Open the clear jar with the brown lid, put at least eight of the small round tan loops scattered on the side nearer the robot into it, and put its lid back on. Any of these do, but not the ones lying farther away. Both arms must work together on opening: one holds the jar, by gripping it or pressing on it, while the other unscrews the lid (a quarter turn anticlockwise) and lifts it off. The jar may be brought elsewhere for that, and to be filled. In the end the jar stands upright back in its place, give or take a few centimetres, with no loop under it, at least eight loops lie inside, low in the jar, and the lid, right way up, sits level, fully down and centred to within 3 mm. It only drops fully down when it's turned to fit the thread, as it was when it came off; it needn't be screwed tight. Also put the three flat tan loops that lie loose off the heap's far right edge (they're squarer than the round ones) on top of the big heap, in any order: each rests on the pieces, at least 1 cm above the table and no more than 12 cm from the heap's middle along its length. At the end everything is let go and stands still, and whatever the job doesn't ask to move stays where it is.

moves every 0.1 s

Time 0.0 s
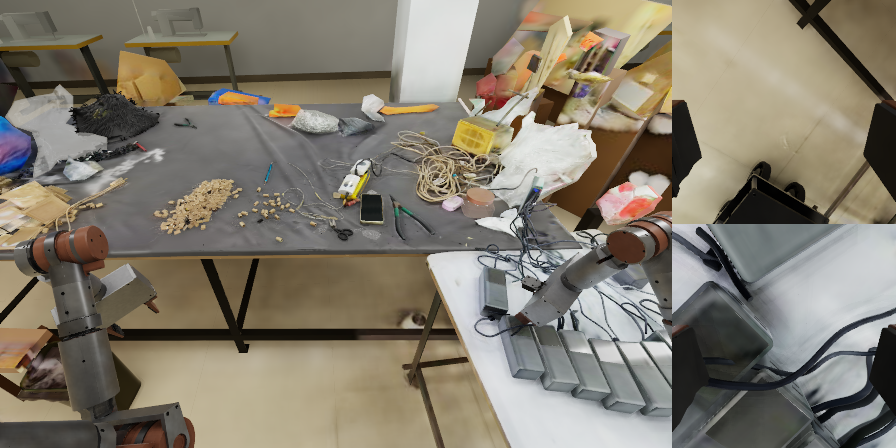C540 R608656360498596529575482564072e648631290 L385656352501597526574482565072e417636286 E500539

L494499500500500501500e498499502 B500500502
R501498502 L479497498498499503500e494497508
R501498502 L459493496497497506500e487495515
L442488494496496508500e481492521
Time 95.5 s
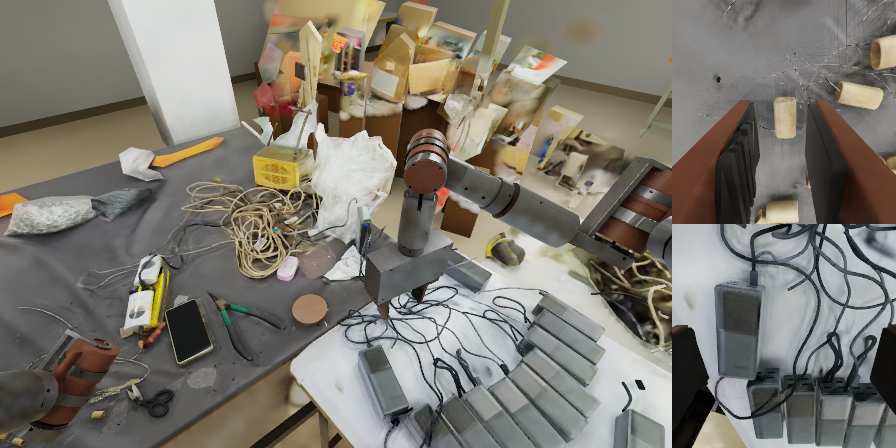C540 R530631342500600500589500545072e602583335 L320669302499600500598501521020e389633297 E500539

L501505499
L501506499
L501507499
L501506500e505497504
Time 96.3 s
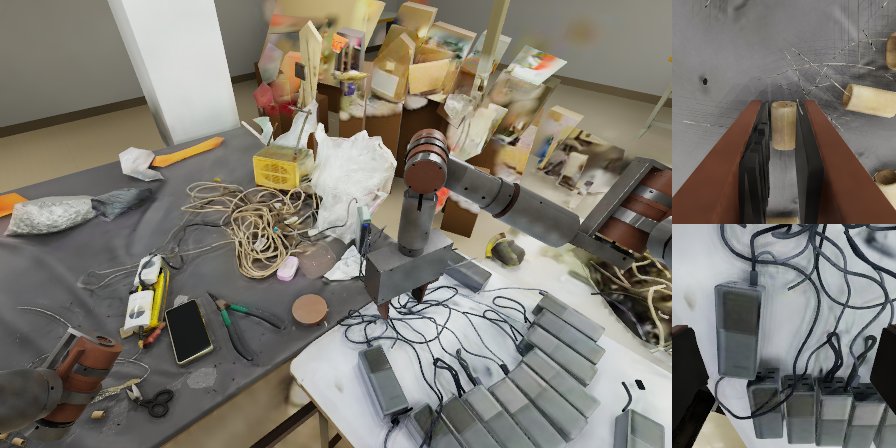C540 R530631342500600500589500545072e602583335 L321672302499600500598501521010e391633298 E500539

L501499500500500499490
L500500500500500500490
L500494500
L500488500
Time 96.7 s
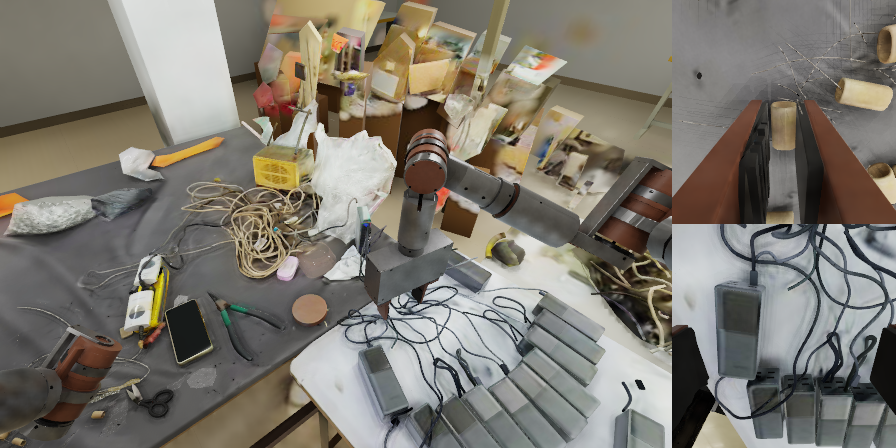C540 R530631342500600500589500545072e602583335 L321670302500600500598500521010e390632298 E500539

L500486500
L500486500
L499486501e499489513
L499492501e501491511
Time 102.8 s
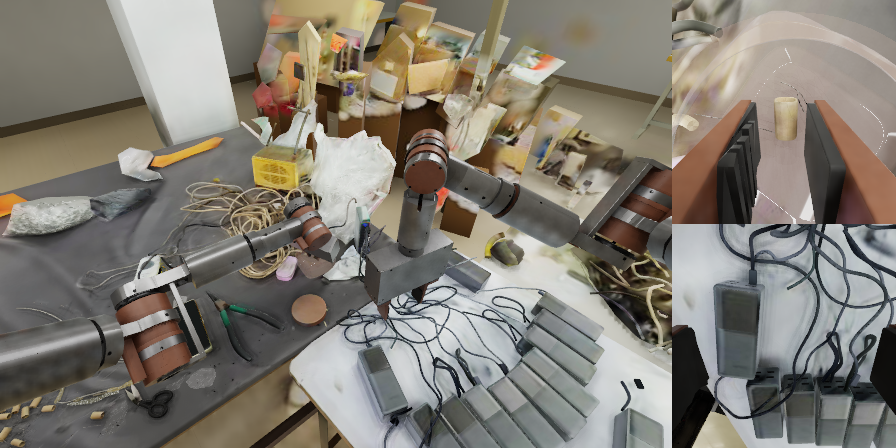C540 R530631342500600500589500545072e602583335 L484665410506590544590514459019e426599322 E500539

Le497496503
hold
hold
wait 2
L500494497
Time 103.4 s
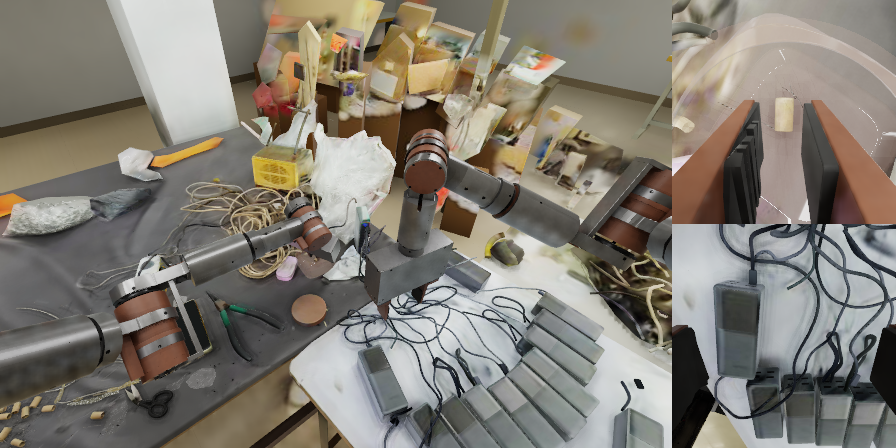C540 R530631342500600500589500545072e602583335 L485665410506590544590514459016e426598323 E500539

L499489494
L499488494
L499488494
L500488495e489496506
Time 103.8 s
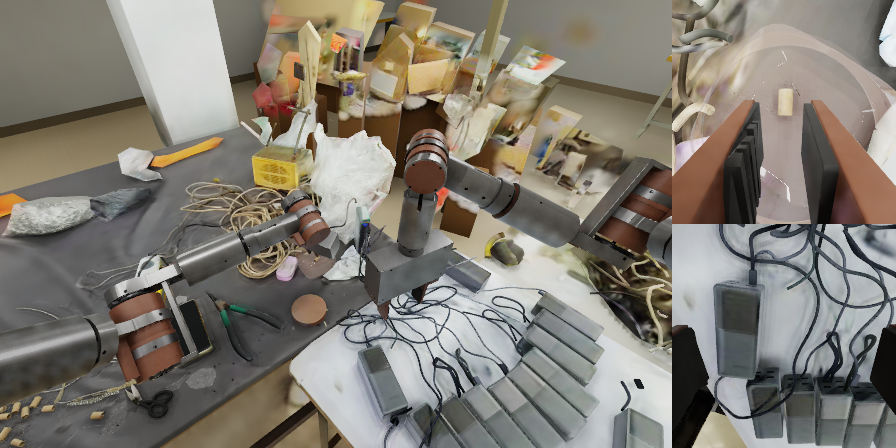C540 R530631342500600500589500545072e602583335 L484659408507590544590513459016e423599324 E500539

L500493497e491494507
L498492497
L499489495
L499488495
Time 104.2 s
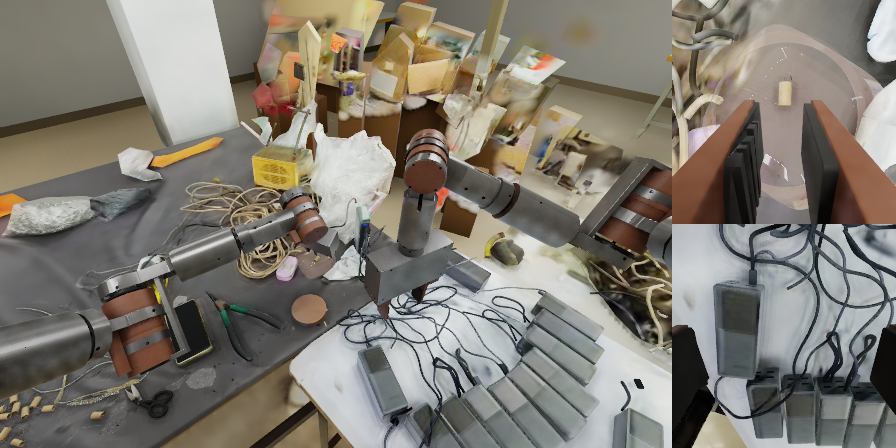C540 R530631342500600500589500545072e602583335 L484654406506590544590514459016e420598325 E500539

L499488494
L500488494
L500492497
L499492497500501500508
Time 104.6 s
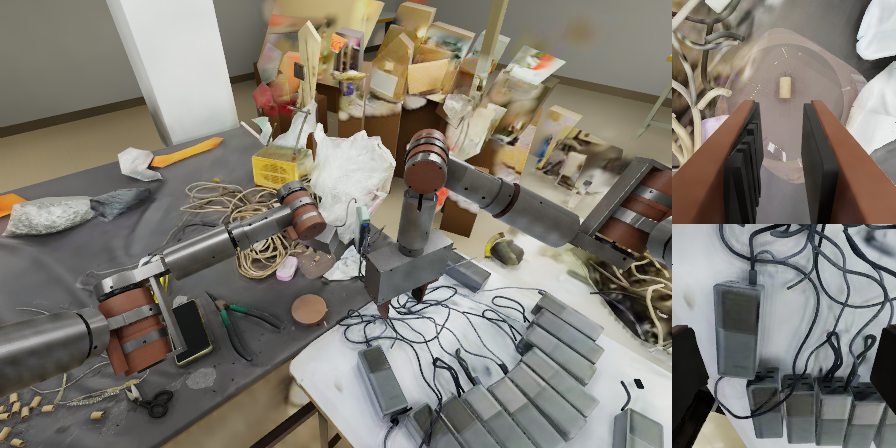C540 R530631342500600500589500545072e602583335 L483650404506590544590514459016e418598326 E500539

L499490494500500500508
L500493497
hold
hold
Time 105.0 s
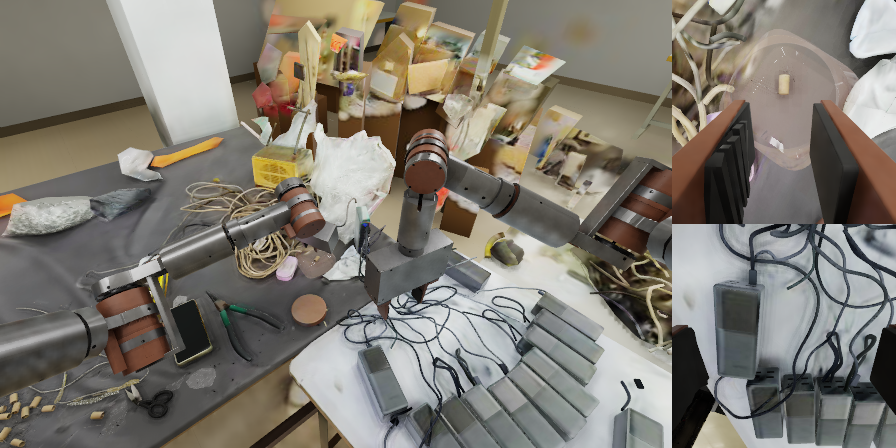C540 R530631342500600500589500545072e602583335 L483648402507590544590514459024e417598326 E500539

hold
L497499501e499500500
L488494504499497499500e496501500
L476488508498492498500e493502501
L463483511498488497500e489503501
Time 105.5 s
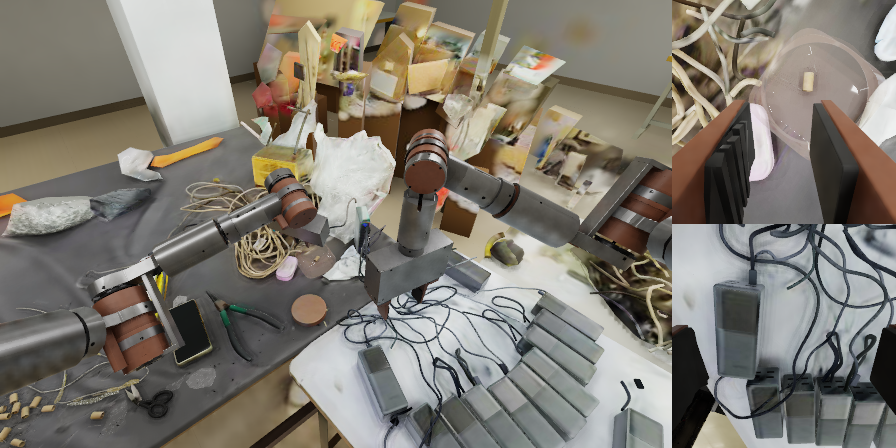C540 R530631342500600500589500545072e602583335 L475644405505590543593511466024e415599326 E500539

L452479513497485496500e486505501
L441477512496482496500e484506500
L430475510496480495500e482507500
L422477505496478494500e480508499
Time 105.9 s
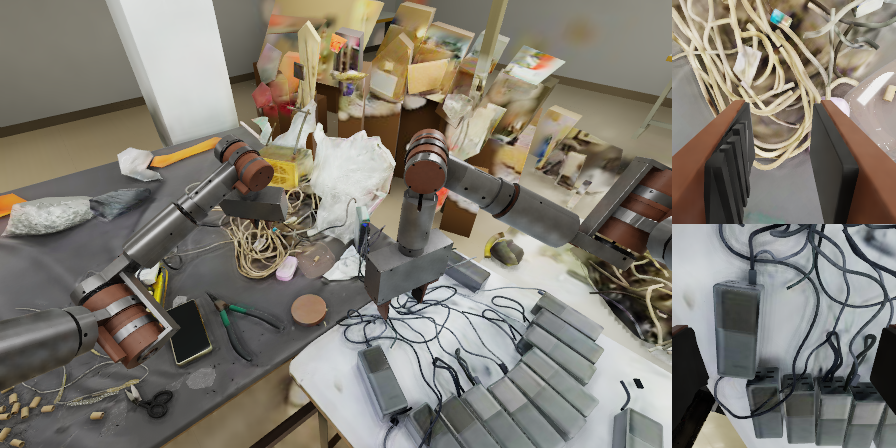C540 R530631342500600500589500545072e602583335 L452635409499592539599505489024e409601326 E500539

L416480499495476494500e480509498
L413482492494475493500e481507498
L414485484494474492500e481507497
L418490477493475493500e483507496
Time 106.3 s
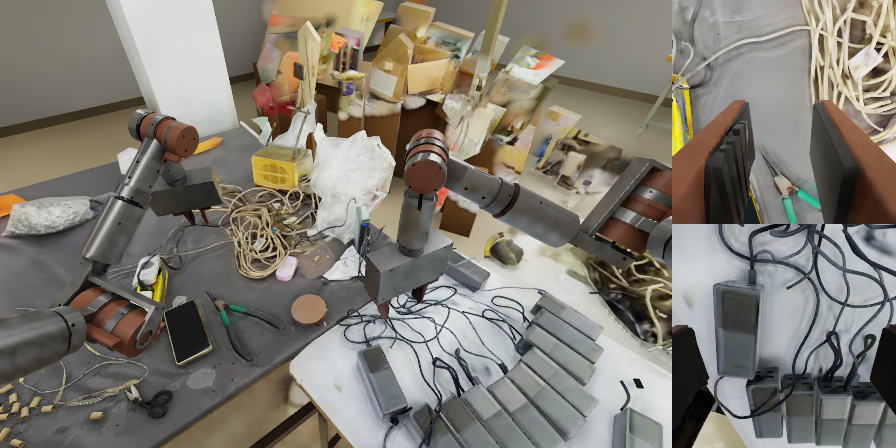C540 R530631342500600500589500545072e602583335 L410626403495596527595496531024e400605325 E500539

L426494472493477493500e485506496
L436496469494478492500e486506496
L447498469495480493500e488506496
L459499472495484494500e491504497
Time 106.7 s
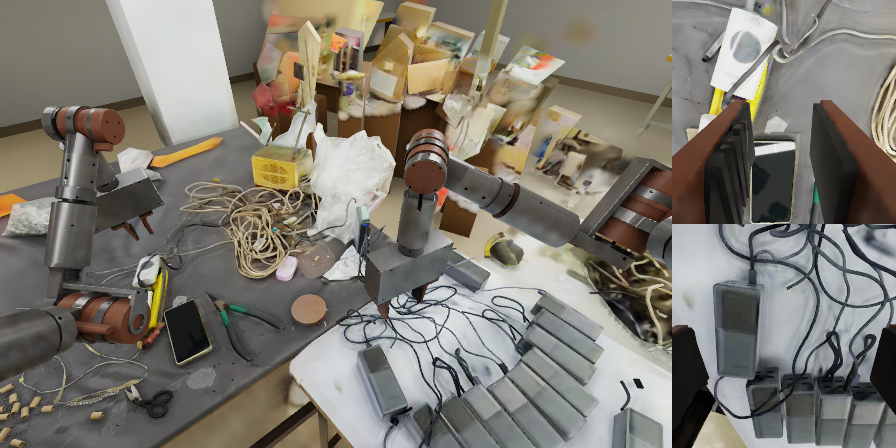C540 R530631342500600500589500545072e602583335 L384625389499599517580491560024e394607323 E500539

L471500478496489495500e494503498
L484500488499494497500e496502498
L495500496e499501499
hold
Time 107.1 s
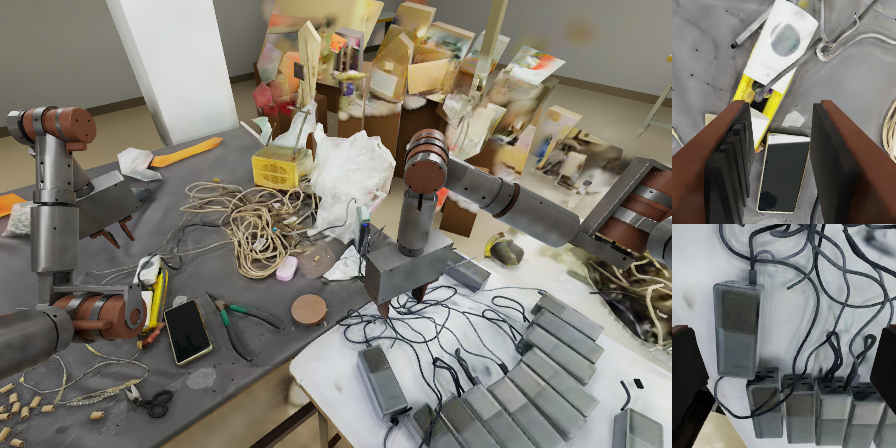C540 R530631342500600500589500545072e602583335 L377625384501599515574489567024e393608323 E500539

hold
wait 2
L497502499500498500500e500501499
L487508495500493499500e498505497
L474516489499486497500e495510493
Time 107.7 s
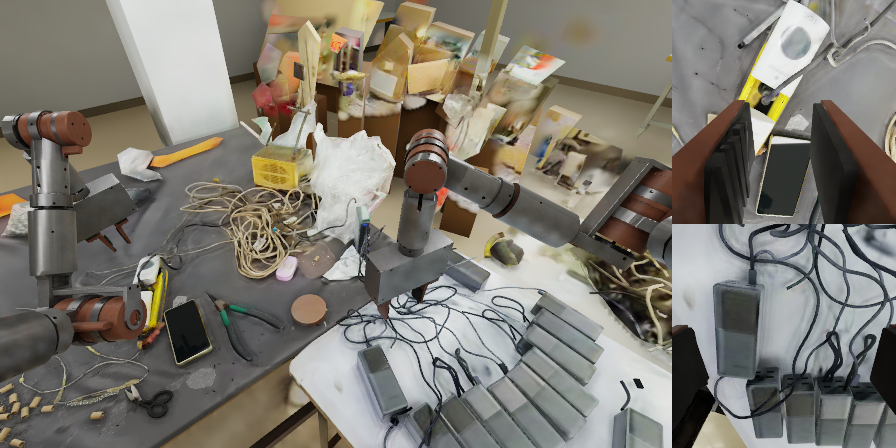C540 R530631342500600500589500545072e602583335 L373627382501599515568488572024e392610321 E500539

L462523482499480495500e493514490
L452529473499475495500e492517486
L445535463498470495500e492520484
L442538454497467495500e492520482
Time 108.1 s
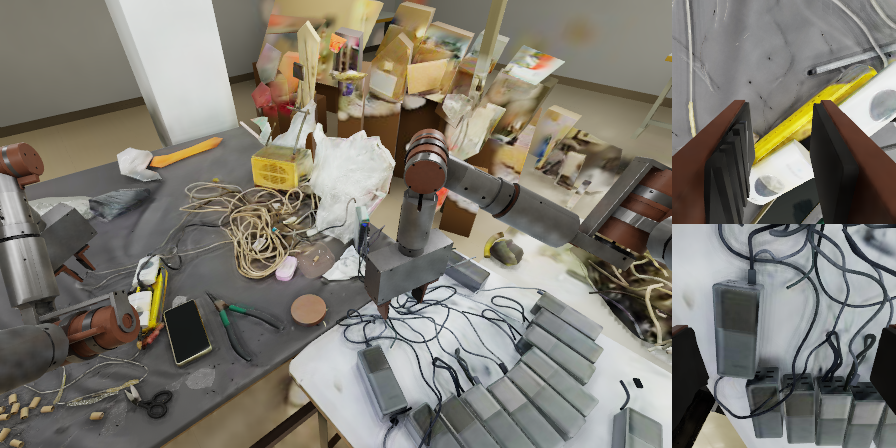C540 R530631342500600500589500545072e602583335 L352640369503599514533486593024e389617315 E500539

L442540444496466496500e491520481
L444539436495466497500e492520480
L450537431494466498500e492518480
L457533429494468499500e494517481
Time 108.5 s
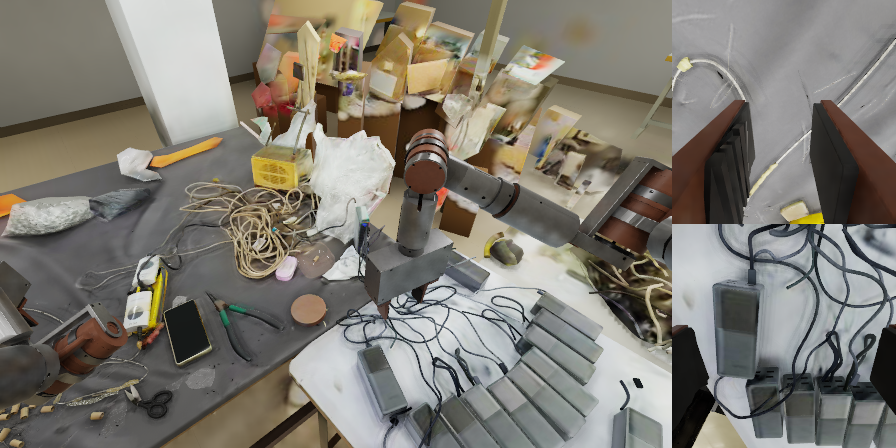C540 R530631342500600500589500545072e602583335 L329656341501600507482493598024e386625307 E500539

L466527433495472500500e494514483
L476521441495476499500e496511486
L484515455496482500500e496508490
L491509474498490500500e499505494
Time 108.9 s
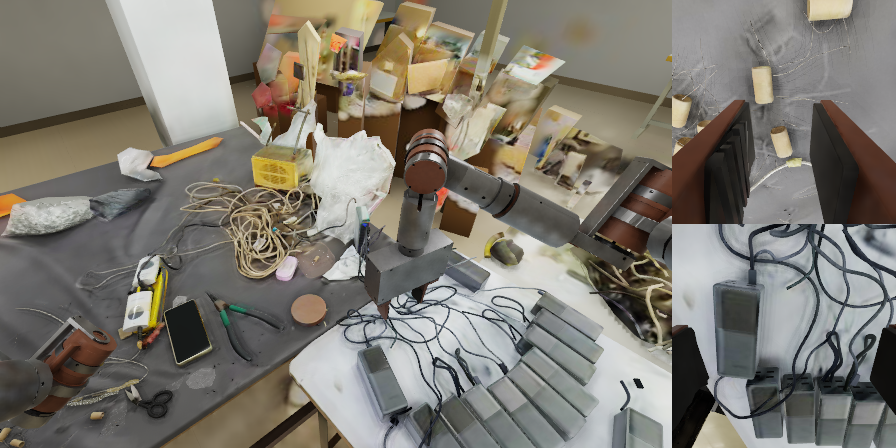C540 R530631342500600500589500545072e602583335 L320664320499600501453499588024e384629301 E500539

L497504490499497500500e499502498
L499500498
hold
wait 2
L500504499e501501498
